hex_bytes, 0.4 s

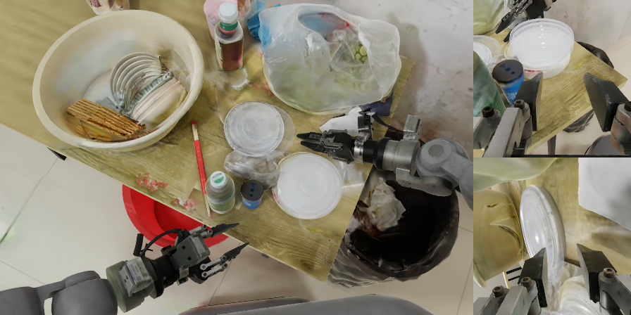R 152 929 376, -83 44 34, 41 90 -16, 30. L 5 824 140, 80 41 44, 48 0 -87, 39. Camera 962, 0 94 34, 100 0 0

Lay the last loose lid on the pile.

80F7E383D800800800A6D8008008008008008008B4
